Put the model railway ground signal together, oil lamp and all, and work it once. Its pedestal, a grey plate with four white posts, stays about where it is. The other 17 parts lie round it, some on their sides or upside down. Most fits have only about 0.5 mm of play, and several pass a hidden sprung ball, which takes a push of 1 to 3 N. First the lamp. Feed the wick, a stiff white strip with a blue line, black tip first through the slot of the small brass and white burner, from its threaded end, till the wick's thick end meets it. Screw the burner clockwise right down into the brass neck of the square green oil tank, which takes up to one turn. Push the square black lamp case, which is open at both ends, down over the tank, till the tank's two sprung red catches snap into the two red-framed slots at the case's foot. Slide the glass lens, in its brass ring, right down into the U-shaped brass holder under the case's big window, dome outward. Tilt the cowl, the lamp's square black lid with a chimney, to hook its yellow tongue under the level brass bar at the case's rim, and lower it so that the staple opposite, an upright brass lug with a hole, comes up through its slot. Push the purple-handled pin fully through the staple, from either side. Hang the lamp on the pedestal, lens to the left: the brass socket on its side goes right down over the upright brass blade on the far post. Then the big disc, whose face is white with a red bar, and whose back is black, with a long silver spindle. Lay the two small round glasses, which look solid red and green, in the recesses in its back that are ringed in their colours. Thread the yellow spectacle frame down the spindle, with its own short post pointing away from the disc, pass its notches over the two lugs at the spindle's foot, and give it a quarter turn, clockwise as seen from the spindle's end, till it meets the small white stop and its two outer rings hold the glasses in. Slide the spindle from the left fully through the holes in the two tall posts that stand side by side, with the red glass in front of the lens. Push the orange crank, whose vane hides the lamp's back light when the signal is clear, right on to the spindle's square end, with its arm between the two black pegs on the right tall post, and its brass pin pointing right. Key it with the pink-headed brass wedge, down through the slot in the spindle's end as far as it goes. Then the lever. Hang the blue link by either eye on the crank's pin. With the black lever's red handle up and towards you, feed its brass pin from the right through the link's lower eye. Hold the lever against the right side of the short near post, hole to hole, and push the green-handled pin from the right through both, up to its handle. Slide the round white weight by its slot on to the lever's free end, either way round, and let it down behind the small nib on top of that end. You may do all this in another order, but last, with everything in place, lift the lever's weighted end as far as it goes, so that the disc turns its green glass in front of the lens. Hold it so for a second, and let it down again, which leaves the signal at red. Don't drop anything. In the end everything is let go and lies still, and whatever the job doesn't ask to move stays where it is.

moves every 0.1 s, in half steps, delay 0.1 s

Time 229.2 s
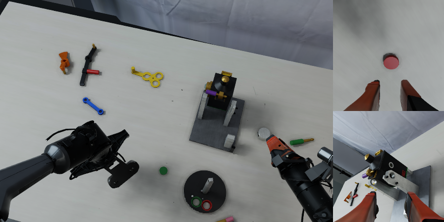C565 R562680315470526592566575500032 L465709313487598516424500435022

L499508494
L499506496
L499504496
hold
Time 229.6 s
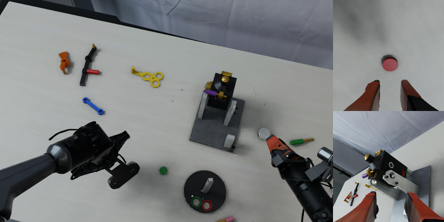C565 R562680315470526592566575500032 L465710312486598515423499436022

hold
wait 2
L499506502500500500520
L497510505500500500520
L497512505500500500510
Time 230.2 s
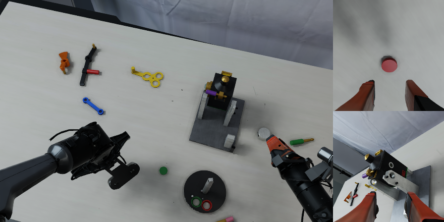C565 R562680315470526592566575500032 L465710312485598514423498436041

L497512505
L498514507
L498512507
L498514507
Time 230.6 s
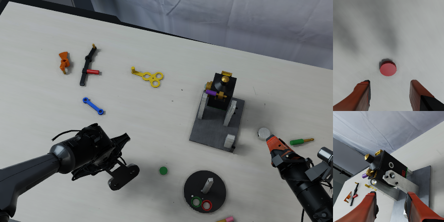C565 R562680315470526592566575500032 L465713312485598514423497437042

L498514507
L497512505
L498512507
L496514507
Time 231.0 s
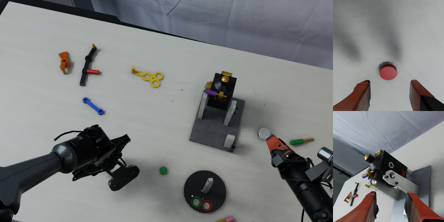C565 R562680315470526592566575500032 L465715312485598514422497438042

L498512507
L498514507
L498514507
L495512505
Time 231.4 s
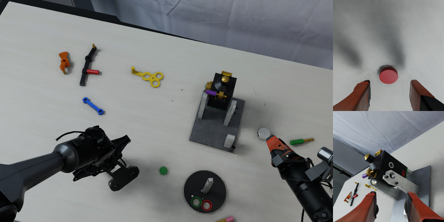C565 R562680315470526592566575500032 L464717313485598514422497438042

L495512505
L496514507
L498512507
L498510507
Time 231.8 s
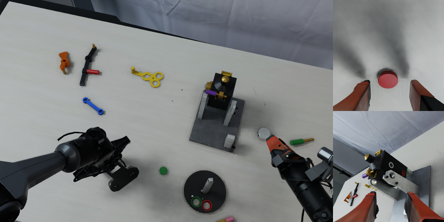C565 R562680315470526592566575500032 L464720313485598514422497438042

L499508504
L499506504
L499506504
L499506504
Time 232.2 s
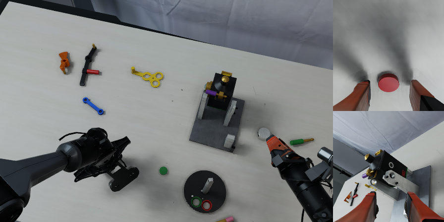C565 R562680315470526592566575500032 L464721313485598515422497437042

L499506502
L497506503
L497506503
L499506504
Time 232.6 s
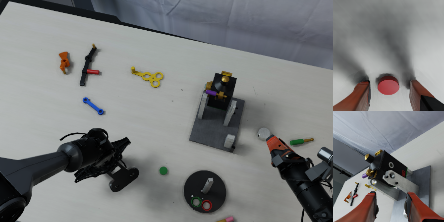C565 R562680315470526592566575500032 L464722313485598515422497437042

L499506504
L499506504
L500500500500500500500
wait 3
L499498502500496498500
L500494502501494496500
L500496502501494496500
L500496502
L500496502
L500496502
L500496502
L502496501
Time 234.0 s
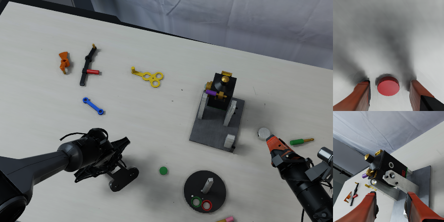C565 R562680315470526592566575500032 L464722313485598515423498437042

L502496500
L502496500
L502496501
hold
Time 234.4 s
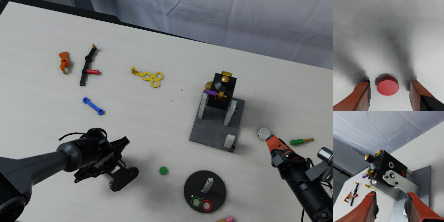C565 R562680315470526592566575500032 L464722313486598514424498436042

L500498502500500500460
L500498502500500500460
L500498502500500500473
L500498502500502500479
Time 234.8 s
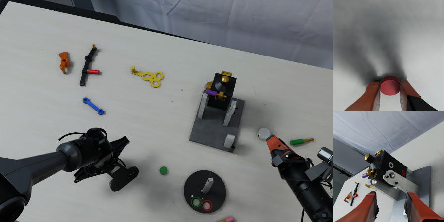C565 R562680315470526592566575500032 L464722313486598514424498435022

L502498501500502500479
L502500501500502500479
hold
hold
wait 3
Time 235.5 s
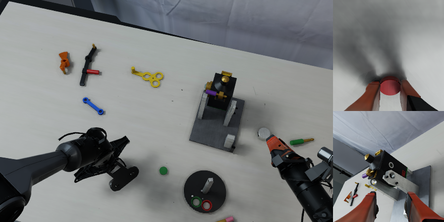C565 R562680315470526592566575500032 L464722314486598515423499436022

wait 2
L498488500
L498478500
L498462500
L495450497
L500438484499506504490
